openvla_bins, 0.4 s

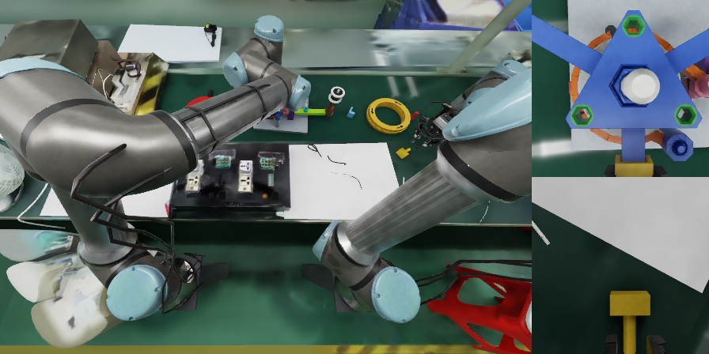R 603 -136 795, -14 45 88, -50 -80 33, 24. L 9 -260 792, 0 39 92, 99 12 -5, 26. Camera 753, 0 -38 -93

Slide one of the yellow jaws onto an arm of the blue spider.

128 128 128 128 128 128 70 129 124 130 128 128 128 1
